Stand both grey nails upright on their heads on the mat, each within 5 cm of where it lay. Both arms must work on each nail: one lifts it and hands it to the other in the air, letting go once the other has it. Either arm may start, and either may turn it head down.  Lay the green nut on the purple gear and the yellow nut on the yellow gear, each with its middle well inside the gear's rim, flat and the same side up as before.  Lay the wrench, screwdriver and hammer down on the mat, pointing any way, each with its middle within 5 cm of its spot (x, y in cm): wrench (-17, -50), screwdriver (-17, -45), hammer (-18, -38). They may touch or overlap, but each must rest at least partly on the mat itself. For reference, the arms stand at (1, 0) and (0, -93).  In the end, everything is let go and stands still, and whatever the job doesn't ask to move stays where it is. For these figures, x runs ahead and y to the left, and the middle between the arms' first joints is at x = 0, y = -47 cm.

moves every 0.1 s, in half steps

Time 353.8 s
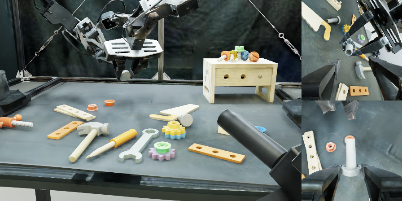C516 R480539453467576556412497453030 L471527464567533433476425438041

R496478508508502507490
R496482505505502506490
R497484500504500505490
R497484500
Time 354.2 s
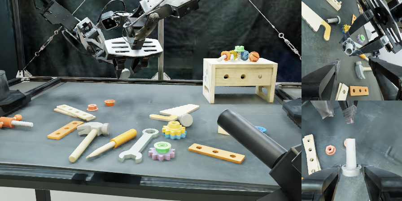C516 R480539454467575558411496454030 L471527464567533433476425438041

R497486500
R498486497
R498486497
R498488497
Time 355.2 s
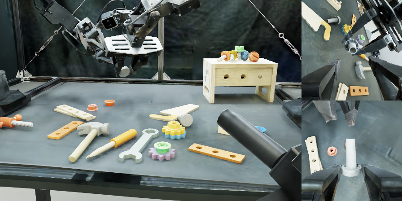C516 R480537454465574558412495453030 L471527464567533433476425438041

L522512480
L526514472502498499500
L524512472
L518508478
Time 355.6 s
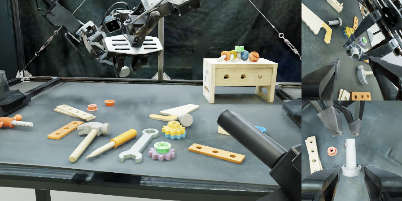C516 R480537454465574558412495453030 L475529461568534435477426437041

L514506482
L512506483
L512506483499500498500
L514504482
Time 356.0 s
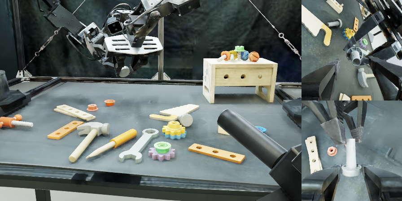C516 R480537454465574558412495453030 L477530459569533435477425438041

L513506485
L507504487
L504500492
L502498493
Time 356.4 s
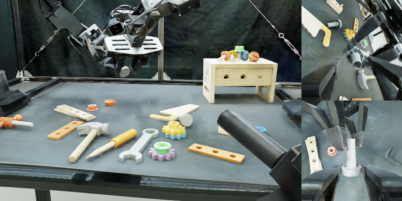C516 R480537454465574558412495453030 L478531458569533435477425438041

L502498493
L501498494
L501498494
L502498496
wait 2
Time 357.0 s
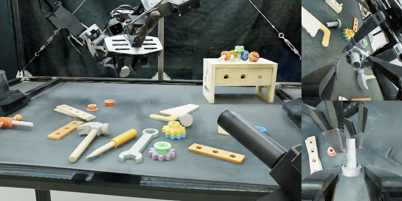C516 R480537454465574558412495453030 L478531457568533435477425438041

hold
hold
L500498500502500499460
L501498502502498499460
L501498502502498499473
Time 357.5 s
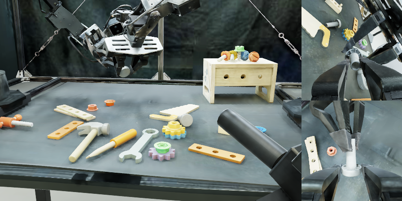C516 R480537454466574558412495454030 L479531457568533435477425438013

L500498500500500500487
L500498500500500500487
L500498500500500500487
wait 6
R499498498500500500523
R500498500500500500523
R500498500500500500519
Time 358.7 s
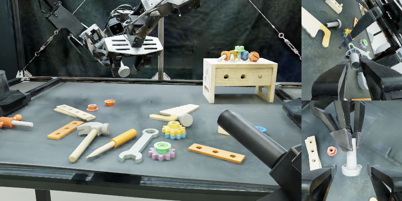C516 R480537454465574558412495453050 L479531457568533435477425438013

hold
hold
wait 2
R511476484 L495494509
R520456467 L489486519
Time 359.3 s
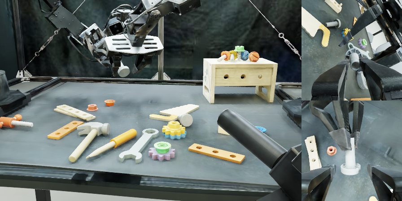C516 R480537453466574558411495454052 L478531457568533435477425438013

R524442456 L488482527
R518462468 L471496502515502503490
R510486487 L455512474528506506490
R507498499 L458518469523506507490
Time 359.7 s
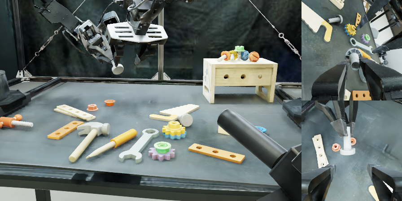C516 R482529447465573558412494453052 L474529458567539437477430432013

R505500504 L460522458526510510490
R505502504 L456526453531512514490
R505502504 L457530445538514516490
R505500504 L461532447539514515490
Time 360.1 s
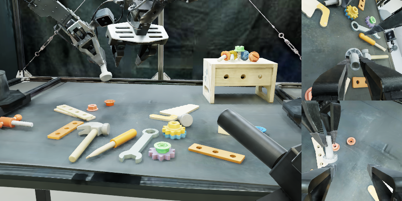C516 R483529447465574558412495453052 L467532449559556442476444421013

R529504498488504491500 L470534452541512514490
R554506491476506486500 L480534458542512515490
R571518490468510482500 L489536460542514515490
R577528491465512481500 L499534463541516514490
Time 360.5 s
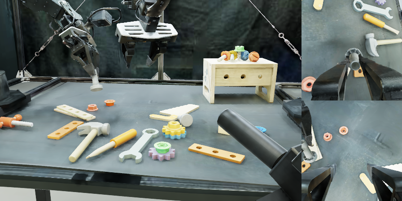C516 R492531445473583548410497457052 L463538441549574453474461411013

R576540487465512481500 L517530469541514511490
R575548482465512481500 L525530473541514511490
R553538487475508487500 L524524482532512506490
R549540482476508488500 L529526485529512505490
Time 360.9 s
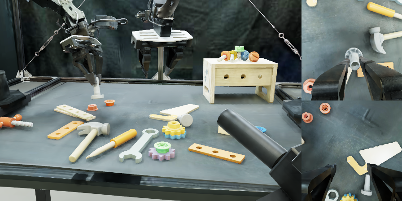C516 R503537443484593534407498462052 L465542436540585466470478407013

R553548477473510488500 L535532486532510508490
R546542477477508490500 L533528484528510506490
R545542470475510491500 L538530481529512505490
R546544462474508490500 L543532484529510505490
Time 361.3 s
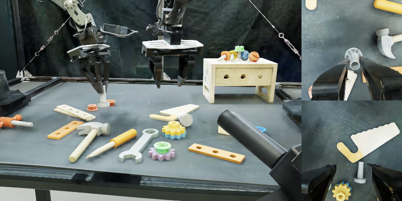C516 R511543439490597522406498467052 L469546434535591477467489406013

R543544461474508490500 L542532485529512505490
R533534464479508493500 L529530488518510504490
R527528466484508495500 L518528497510506500490
R522522470486506495500 L511526501
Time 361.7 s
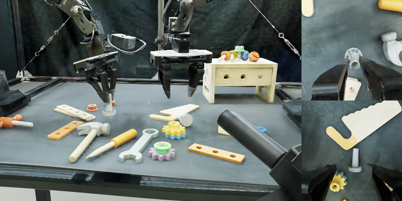C516 R518548432496599509404498472052 L473551431531594486462499407013

R518520474488504494500 L511522501
R514518476491504495500 L507520502
R512516480492502496500 L501520502
R509514483493502498500 L501518502
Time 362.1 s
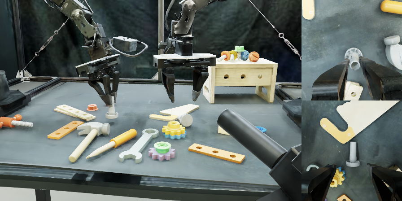C516 R520550429497600504403499474052 L474553431532594486463499407013

R508514484495502496500 L498520501
R509514485495502496500 L498520501
R511514484495502496500 L498520501
R509514483 L498518501
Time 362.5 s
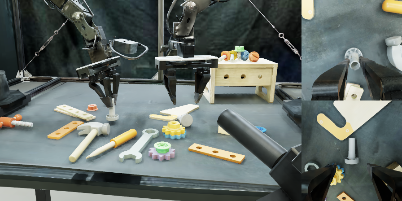C516 R521551428498600502403498475052 L475554431532594487463500407013

R507510487 L498516501
R505508491 L497514502
R502508493 L497512502
R502508493 L497512502
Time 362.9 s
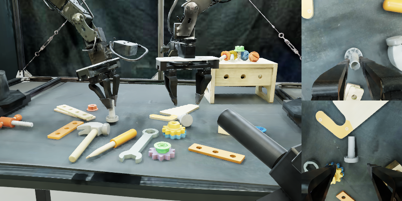C516 R521551427498600501403498475052 L475555431532594487463500407013

R502508493 L498508501
R504508495 L498506501
R502506496
R502506499
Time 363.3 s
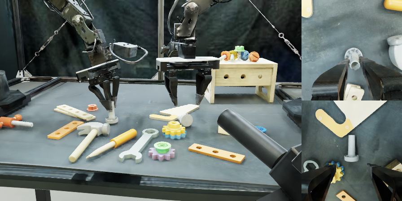C516 R521552426498600501403498475052 L474556432532594487463500407013

R500506500
R501504502
hold
hold
hold
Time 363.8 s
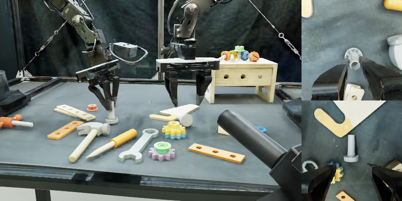C516 R521552426499600501403499475052 L474556432532594487463500407013

L500500500500500500529
L500500500500500500529
L500500500500500500523
L500500500500500500505
